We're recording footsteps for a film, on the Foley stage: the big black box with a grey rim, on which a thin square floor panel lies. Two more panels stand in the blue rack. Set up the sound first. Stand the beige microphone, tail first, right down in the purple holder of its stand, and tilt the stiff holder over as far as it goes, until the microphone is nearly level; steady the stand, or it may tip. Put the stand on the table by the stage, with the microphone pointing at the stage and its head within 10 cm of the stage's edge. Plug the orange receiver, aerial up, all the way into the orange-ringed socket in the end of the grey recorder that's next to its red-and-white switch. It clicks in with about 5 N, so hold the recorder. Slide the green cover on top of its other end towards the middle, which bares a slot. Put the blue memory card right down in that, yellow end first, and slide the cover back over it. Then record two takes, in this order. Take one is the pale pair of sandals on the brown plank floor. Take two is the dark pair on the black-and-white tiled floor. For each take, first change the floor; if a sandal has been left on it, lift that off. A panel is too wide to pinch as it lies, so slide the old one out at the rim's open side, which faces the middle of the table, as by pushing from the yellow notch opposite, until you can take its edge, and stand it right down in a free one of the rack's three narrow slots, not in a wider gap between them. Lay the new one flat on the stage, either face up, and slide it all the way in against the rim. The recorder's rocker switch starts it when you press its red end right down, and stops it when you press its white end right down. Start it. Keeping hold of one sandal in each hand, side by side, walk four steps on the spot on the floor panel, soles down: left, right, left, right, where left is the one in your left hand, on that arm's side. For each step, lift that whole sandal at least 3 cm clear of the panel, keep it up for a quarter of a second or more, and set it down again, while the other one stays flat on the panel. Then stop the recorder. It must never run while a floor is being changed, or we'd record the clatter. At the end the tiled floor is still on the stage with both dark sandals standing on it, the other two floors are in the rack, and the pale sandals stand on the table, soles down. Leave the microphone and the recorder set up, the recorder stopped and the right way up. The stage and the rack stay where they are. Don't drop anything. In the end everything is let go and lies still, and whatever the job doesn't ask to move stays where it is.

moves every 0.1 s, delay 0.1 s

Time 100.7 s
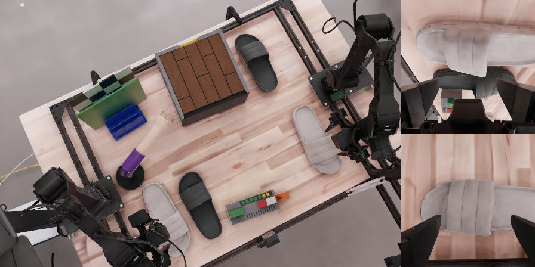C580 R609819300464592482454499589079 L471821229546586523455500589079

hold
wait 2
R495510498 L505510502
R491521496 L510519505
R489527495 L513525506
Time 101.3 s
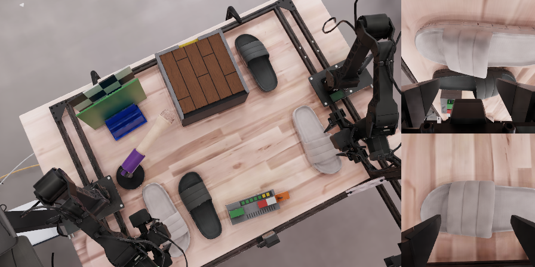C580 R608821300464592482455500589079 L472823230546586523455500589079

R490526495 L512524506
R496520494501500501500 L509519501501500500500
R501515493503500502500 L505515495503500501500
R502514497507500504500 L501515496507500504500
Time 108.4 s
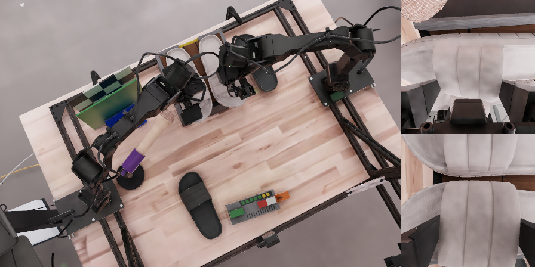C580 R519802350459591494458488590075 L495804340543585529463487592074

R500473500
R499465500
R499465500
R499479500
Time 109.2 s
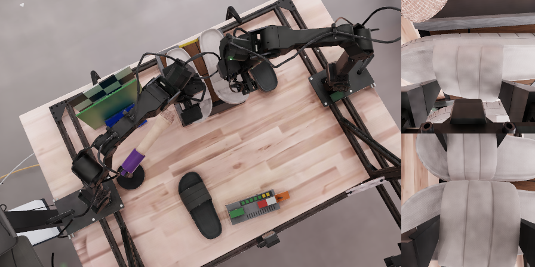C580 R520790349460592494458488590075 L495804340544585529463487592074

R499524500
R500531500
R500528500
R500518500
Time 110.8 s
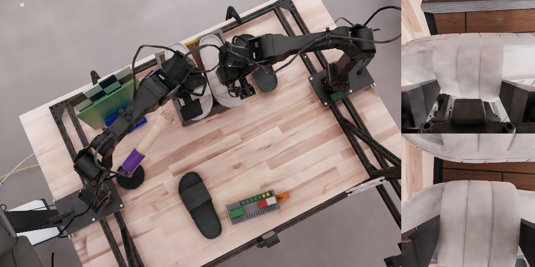C580 R519802349459591494458488590075 L495792340543586528464488592074

L500523500
L500530500
L501527501
L501517501
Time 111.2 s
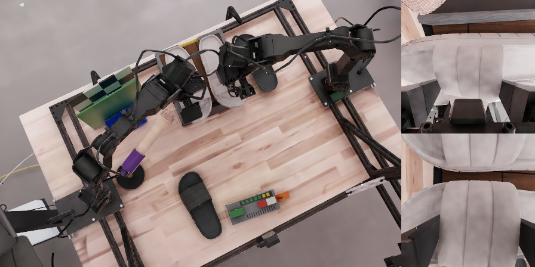C580 R519802349459591494458488590075 L495801340543586528464488592074

L500509500
L500502500
hold
R500486500
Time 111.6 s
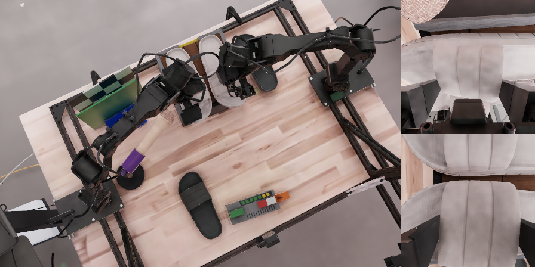C580 R519802349459591494458488590075 L495804340543585529463487592074

R500473500
R499465500
R499465500
R500479500
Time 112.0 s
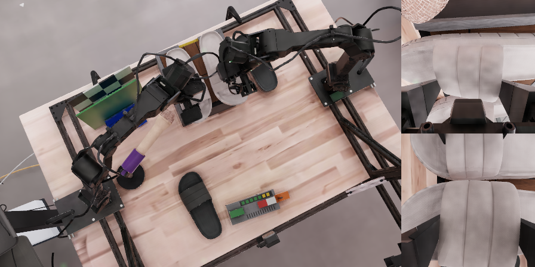C580 R519793349460592494458488590075 L495804340543585529463488592074

R500492501
hold
hold
R500512500
R500525500
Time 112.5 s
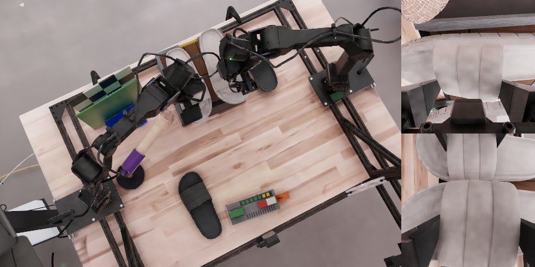C580 R519790349460592494458488590075 L495804340543585529463488592074

R500530500
R499526500
R499517500
R499510500
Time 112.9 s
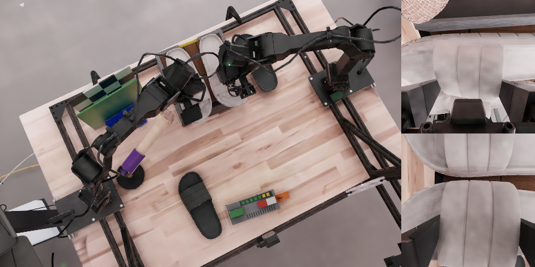C580 R519801349460592494458488590075 L495804340543585529463488592074

R500503500
R501501500
hold
hold
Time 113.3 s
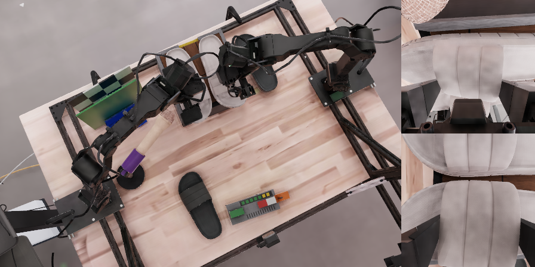C580 R519802349459591494458488590075 L495804340543585529463488592074

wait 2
R500487500 L500486500
R501474500 L500471499
R515472489500505501490 L507466478501507499490
R530477480501510500490 L513468457502514497490
R542489472501513499490 L514481441502519497490
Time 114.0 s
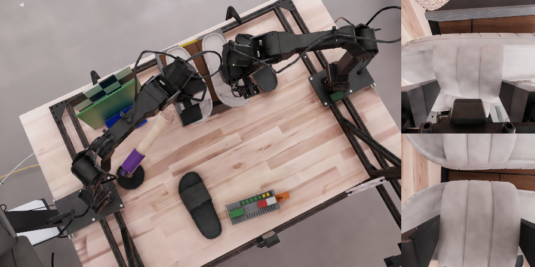C580 R523795347460592495461488591075 L497795335545586526468488594074

R545496471500512500490 L511489437502519498490
R547504469500510500490 L506498435502517500490
R547506469500508501490 L502500434502514501490
R547509469500505501490 L497505435502510502490
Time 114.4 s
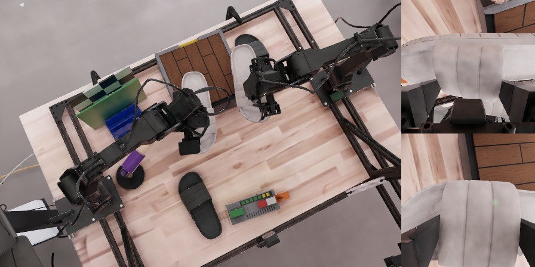C580 R542794334461592502475487596075 L501792309551585515493487599074

R547511470500504501490 L495507436501507502490
R547514471500501501490 L490510437500502502490
R548514471500499502490 L488511438499497501490
R548516471499496501490 L483515440498490502490
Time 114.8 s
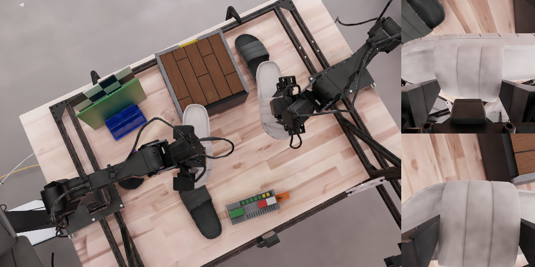C580 R561799322461592504479486597075 L497796283548587512501486599074

R547517471499494501490 L481516442497486502490
R547519472499493501490 L478519443497483501490
R547520473500492501490 L477521443498482500490
R546522474499491501490 L476523446499483499490
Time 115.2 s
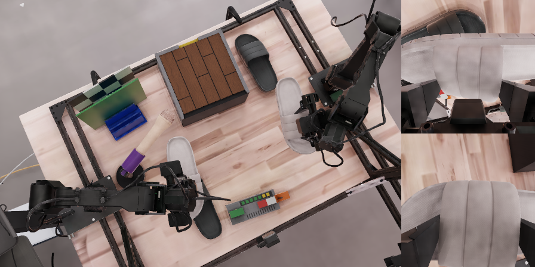C580 R581807311460592501471486595075 L489804260543588519482488598074

R546523474499490501490 L476525447499484499490
R542526476499490501490 L477532450500486498490
R539529478499491501490 L478536452501488497490
R528531484499494501490 L485538465501492497490
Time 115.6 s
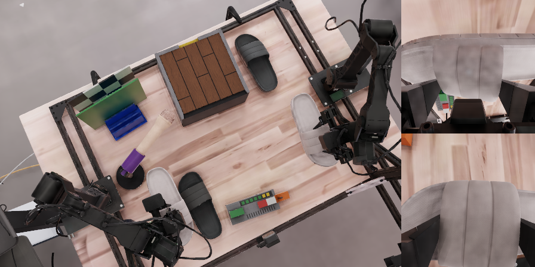C580 R599817301459591495458486590075 L479815239539588528462488591074

R519532489499495500490 L492539476500495497490
R508531495 L498537489
R502529498 L500534495
R500521499 L501524499
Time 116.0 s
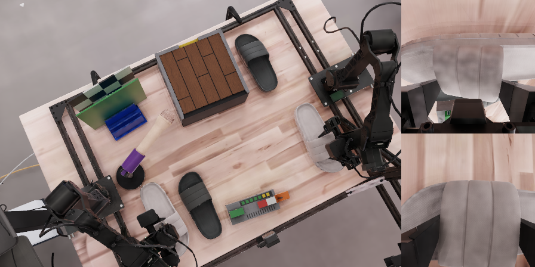C580 R606830298459591492453486587075 L475831231540586532455488589074

R500514499 L501516499
R500506498 L501506499
hold
hold
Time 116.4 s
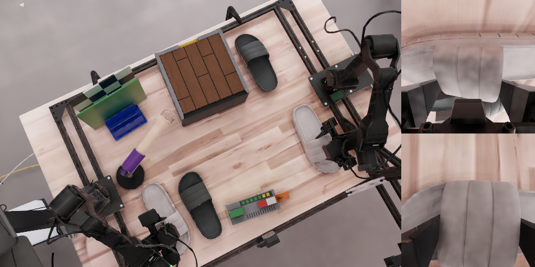C580 R606835298459591492454486588075 L476836231541586532455488589074

R500499499
R500499499
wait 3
R500499499500500500514 L500500500500500500514
R500499499500500500506 L500500500500500500507
R500499500500500500505 L500500499500500500505
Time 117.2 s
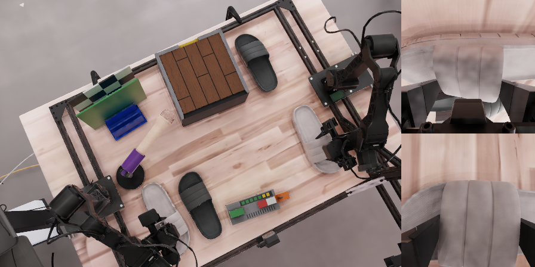C580 R606835297459591492454487588077 L476836231540586532455488589077

hold
R505490502 L496490497
R509480502 L492480494
R510469502 L491471492
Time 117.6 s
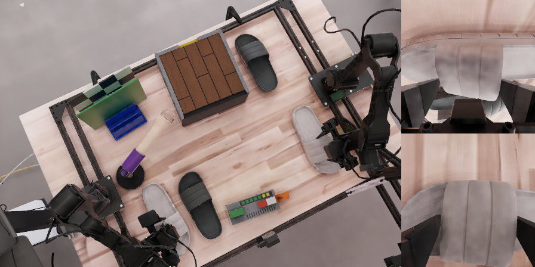C580 R607832298459591492453487587079 L475834230541586531456488589079

R509464502 L491468493
R491463513503505497487 L512466501500498500484
R474464526507509495487 L532465508501495501484
R460473536510513493482 L549474514501495502475
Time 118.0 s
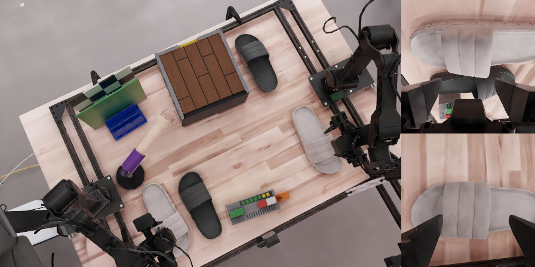C580 R606818301461592496457486589072 L476822229540586533454488588069

R457481539510514492489 L554485516501496503484
R453487539507516492483 L558493518499497502477
R452489538505515493488 L559495517498499501485
R452492538504515494483 L559497517498501500479
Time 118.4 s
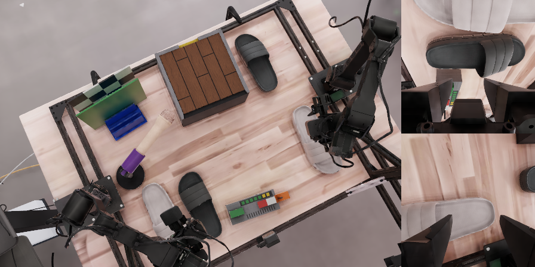C580 R588811316472595514474478594051 L498816235534587535449486585040

R451492538502514495489 L559498517498502499486
R451493537500513496485 L559500517498503498481
R450494537498511497490 L559501517497504497488
R450495536496509498485 L559503517497506496482
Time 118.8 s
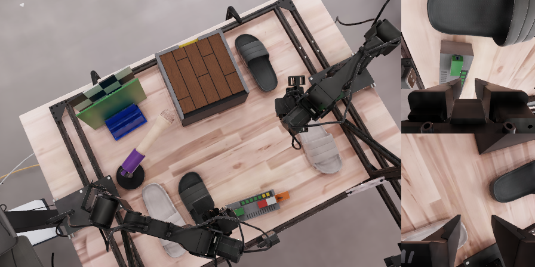C580 R567808332482596521491477597032 L522816242536588531452489587015

R450496536495507500489 L559503516497507496488
R449496536494505501485 L558505517498508495500
R449496536494503502490 L558507516498509493500
R449497536493500504491 L554512515499509493500
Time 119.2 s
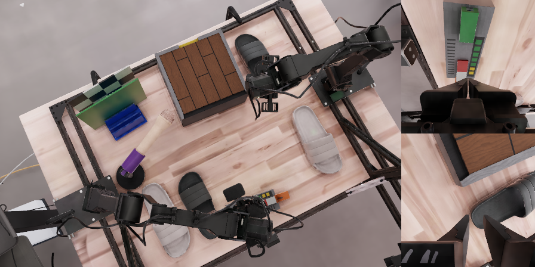C580 R547806347483597516500484599013 L545819249544587523460495592000

R449498536493499505495 L549516513499509493500
R448498536493497507493 L531523508500506495500
R448498536493495508500 L516527503500503498500
R448499536493494510500 L505526500
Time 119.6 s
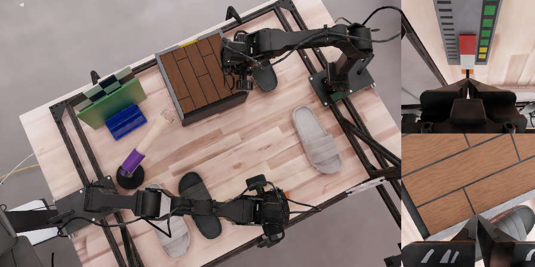C580 R526806362475597506498494600000 L561827254553583517469499595000

R448499536494492511500 L502522500
R447500536495491512500 L500517500
R447500536496490513500 L500513500
R452500533497490513500 L499510499
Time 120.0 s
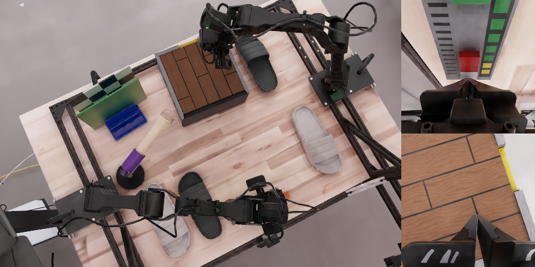C580 R508806375463593496489500599000 L562834254553583517470500595000

R457500530499490513500 L499506499
R468501522499493510500 L498506499
R478501515499495507500 L498505500
R490500507500498504500 L498506500
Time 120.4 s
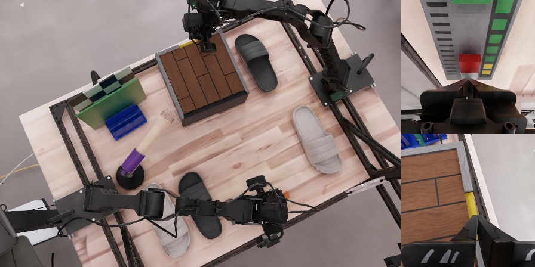C580 R491807388448584488476500597000 L563834254554582517469500595000

R496500502 L498506500
L498506499
L498506500
L498506500
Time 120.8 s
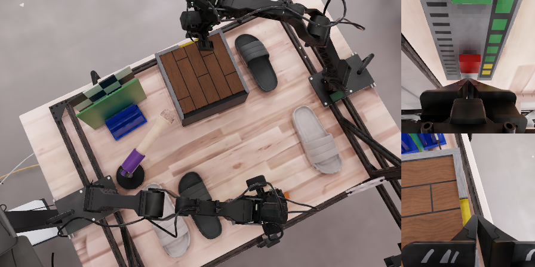C580 R489807389446583487475499597000 L563834254554582517469500595000

L498506500
L498506500
L499505500
L498506500
L498505499
L498505500
L498506500
L498505500
L498505500
R500511499 L498491500
R501522500 L498476500
R500523499 L492469515512502500514
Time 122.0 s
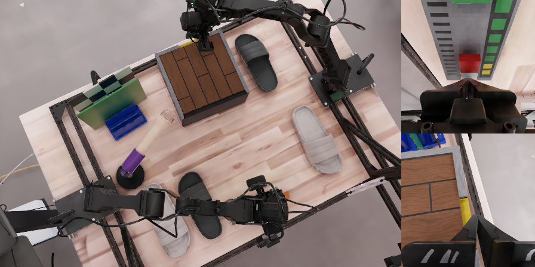C580 R489809389446583487475499597000 L562833254552583517470499595000

R500517499 L486469529525505499509
R500509500 L480481540533506501511
R500503500 L478489542535505502500
L476494544535503503509
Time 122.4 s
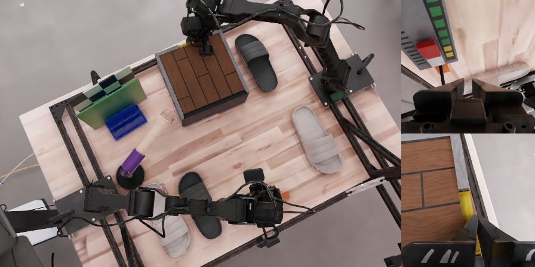C580 R489815389446583487475499597000 L556822265554574540477468592012

L474494544535502503506
L471494545535499505509
L469495546535497506506
L464494547534494508510
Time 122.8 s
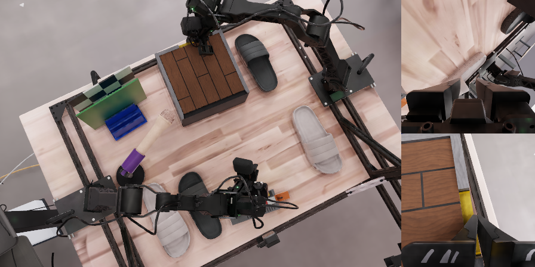C580 R489815389446583487475499597000 L546820283552550569482427566022

L460495548533492509507
L456495548530489511505
L453495547528486512500
L456497542523486512500
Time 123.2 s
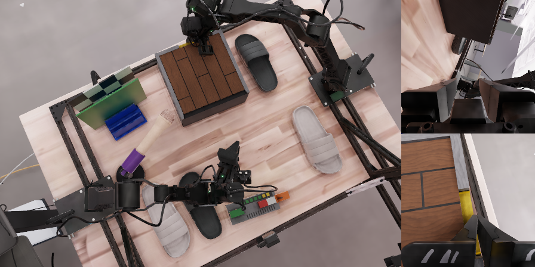C580 R489815389446583487475499597000 L530817302539520590489404526031

L459499536518487511500
L470499526512490508500
L479500517508493507500
L491500508503497503500
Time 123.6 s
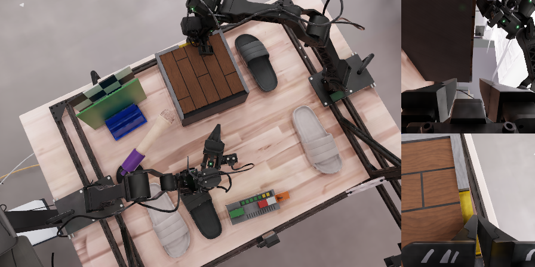C580 R489815389446583487475499597000 L516816315523503597500400503031

L497500502
hold
hold
hold
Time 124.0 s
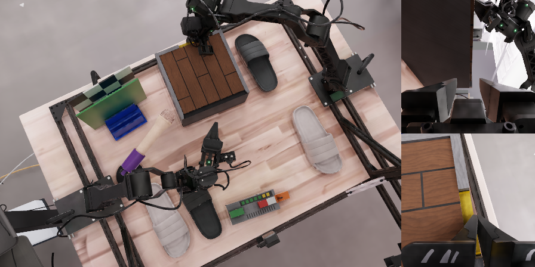C580 R489815389446583487475499597000 L514816317521501598502400501031

hold
R503500493
R506500485
R508501480
R509501478
R509502478
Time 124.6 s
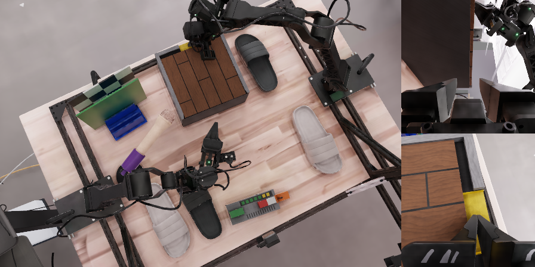C580 R491814383445583488475498597000 L514816317521501598502400501031

R510503478
R509502481
R508502483
R505502490
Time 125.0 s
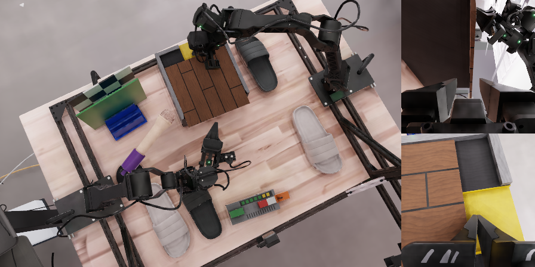C580 R494815376445583488475498597000 L514816317521501598502400501031

R502502496
R501502499
hold
hold
R501502499
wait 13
R500487502 L502499510
R499475503 L504499520
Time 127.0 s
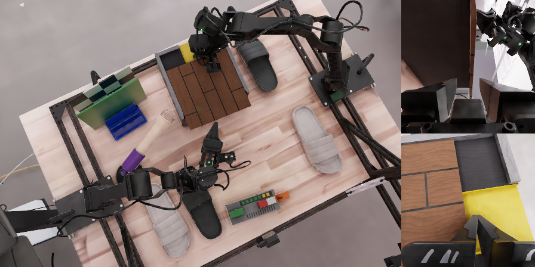C580 R495815374446583487475499597000 L514816317521501598502400501031

R506454506496497505521 L505498524
R514442509491494510521 L505498523
R529439512488491518540 L504500519
R538441511486489524528 L503500515
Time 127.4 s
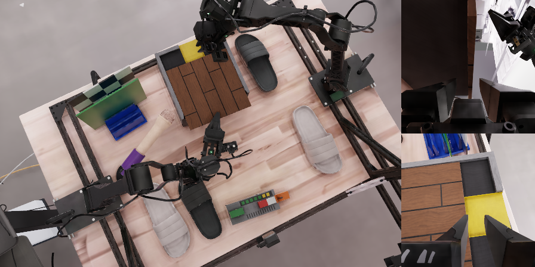C580 R500797376441577477470505595024 L516815326520502598502400501031

R542446511488489528530 L502500508501500500469
R542449511491490529517 L501500503501500500469
R537458509495492525509 L500500500500500500481
R531464507497494522500 L500502500
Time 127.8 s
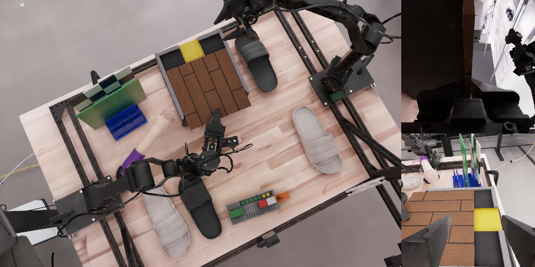C580 R514779381424550459457507590058 L516814329520500598501400500005

R522474505499496516500 L500502500
R515481504500497512500
R507490502500498506500
R503495500
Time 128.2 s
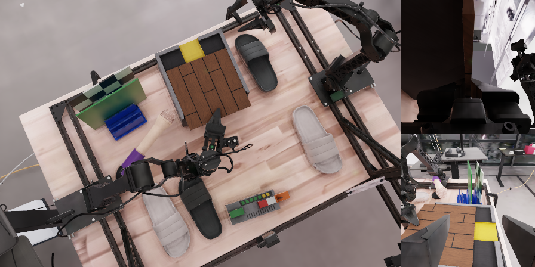C580 R525768384417529453450499587059 L516815329520501598501400500005

R501498500
R500498500
R500498501
R500498501
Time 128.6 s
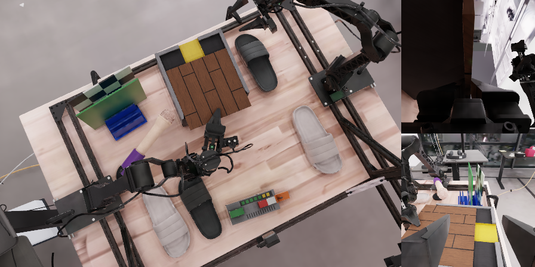C580 R525767384417528452450499587059 L516815329520501598501400500005

R500498501
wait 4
L500490499
L500478499500501501496
L494462497497503503496
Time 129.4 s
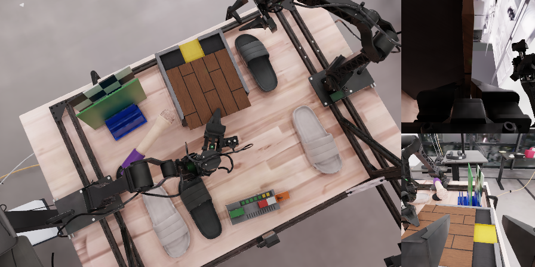C580 R525767384417528452450498586059 L516813329520502598503400501005

L489451495494505504496
L479450492488505494496
L473453489484504484496
L470460488483501478496
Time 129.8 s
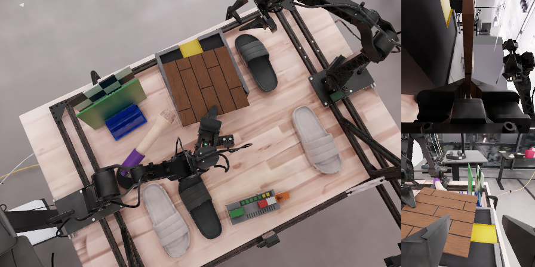C580 R525767384417528452450498586059 L511795326527512596500401513005

L470466488483500477496
L470471489482499476496
L468473489482498476496
L464475489481497478496
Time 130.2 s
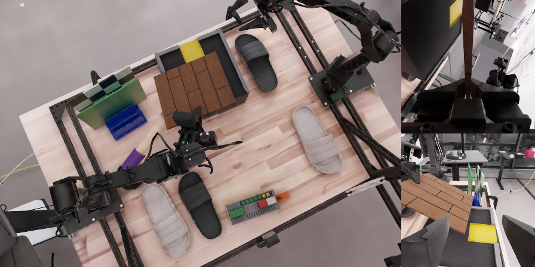C580 R525767384417528452450498586059 L499782322532526591469412536005

L460475489479497480496
L452479491478498487496
L446482492478499492496
L443487494478500498496
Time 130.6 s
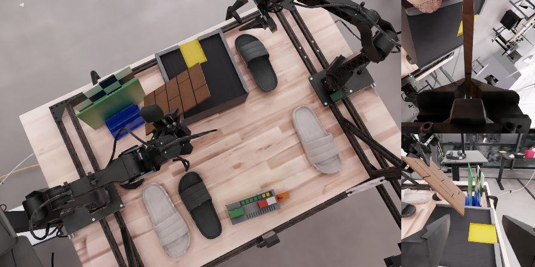C580 R525767384417528452450498586059 L481774318535545582449436557005

L442490494479500500496
L442497495478500501496
L442501496477501501496
L448510499474502498496
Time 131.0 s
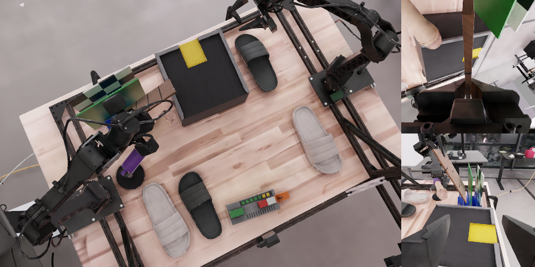C580 R525767384417528452450498586059 L457772317534568564448457574005

L454516501474502494496
L468521505479502493496
L479521508485502492496
L489517509491501494496
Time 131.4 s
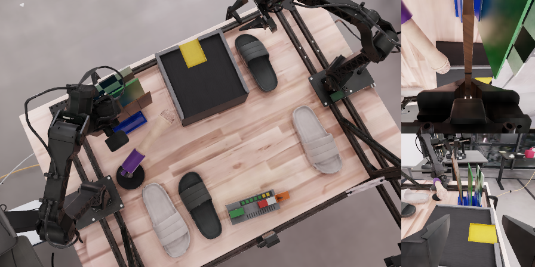C580 R525767384417528452450498586059 L440779318541583538447487584005

L493515509494500496496
L498508506498500498496
L499502503
hold
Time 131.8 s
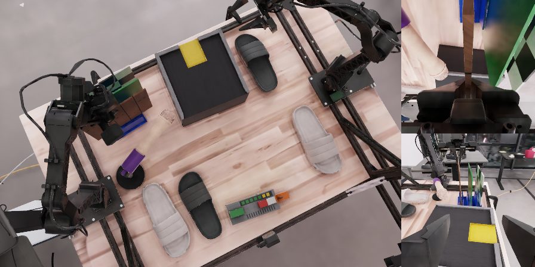C580 R525767384417528452450498586059 L438784321545584532446497584005

hold
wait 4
L498504502499501499496
L496509504497501498496
L497515503497501498496
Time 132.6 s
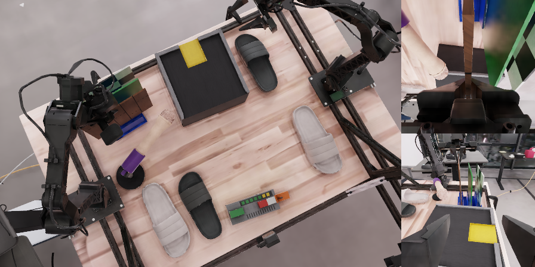C580 R525767384417528452450498586059 L437785321546583531447497585005

L498517502
L500522501
L500526500
L500523500
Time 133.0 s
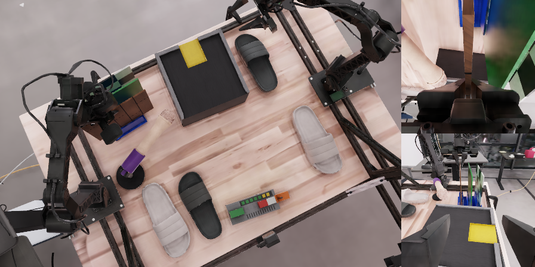C580 R525767384417528452450498586059 L437792322547583529448500585005

L500516500
L500507500
L500503499
hold
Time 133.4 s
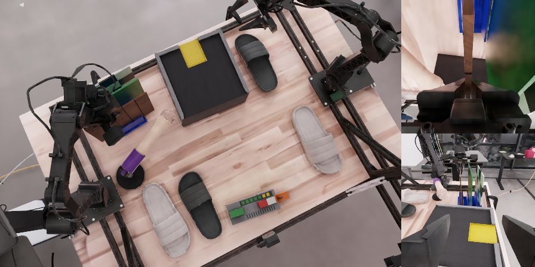C580 R525767384417528452450498586059 L437798322547583529448500585005

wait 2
L500501500500500500520
L499500500500500500520
L500500500500500500515
hold
